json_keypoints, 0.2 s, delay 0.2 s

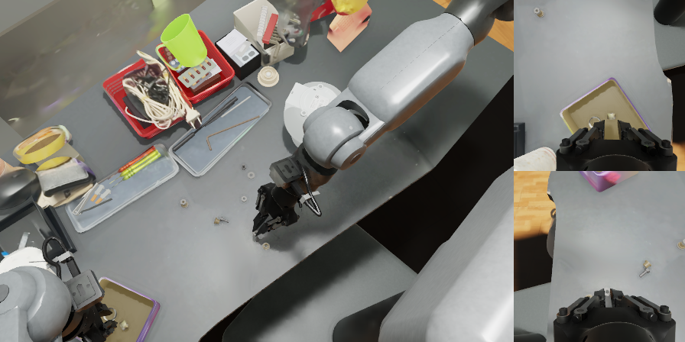R 329 51 37, 10 48 -87, 97 -24 -3, 11. L 401 353 108, -2 -10 -99, -97 26 0, 21. Camera 169 229 973, 25 -27 -93, -74 -67 0
{"right": {"points": [317.2, -6.6, 142.1, 313.8, 54.8, 37.9, 343.9, 47.3, 37.1]}, "left": {"points": [404.0, 365.2, 227.1, 381.2, 358.4, 107.7, 421.0, 347.5, 107.8]}}

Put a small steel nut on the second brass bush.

{"right": {"points": [270.5, 9.7, 142.5, 282.0, 49.8, 29.5, 299.7, 39.5, 29.6]}, "left": {"points": [404.1, 365.2, 227.1, 381.3, 358.3, 107.7, 421.0, 347.6, 107.8]}}
